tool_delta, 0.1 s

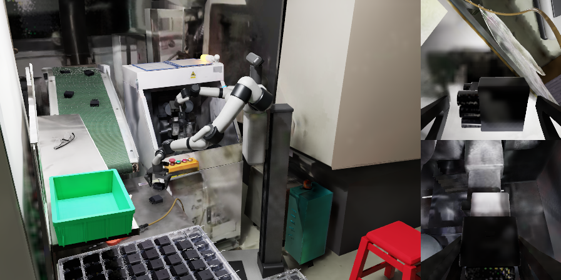R -231 665 2345, -28 78 56, -91 -4 -41, 49. L -274 900 1760, 0 100 0, 96 0 -28, 87. Camera 918, 0 34 94, 100 0 0

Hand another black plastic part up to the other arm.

R506500503500500500490 L501500500500500500491
